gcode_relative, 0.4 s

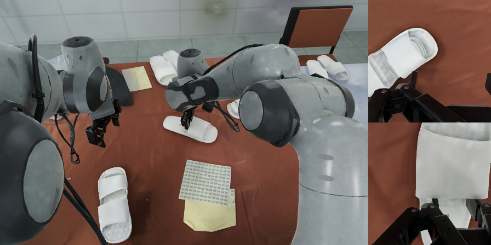R 671 -57 38, -1 0 -100, -93 38 0, 42. L 504 215 194, 0 0 -100, 91 -41 0, 87. Camera -40 21 860, 66 -5 -75, -8 -100 0

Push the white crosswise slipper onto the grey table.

T1 G91 G1 X-24.8 Y-54.3 Z0.5 A-0.1 B0.1 C-8.1 S42.1
T2 G91 G1 X0.0 Y0.0 Z0.0 A0.0 B0.0 C0.0 S87.6
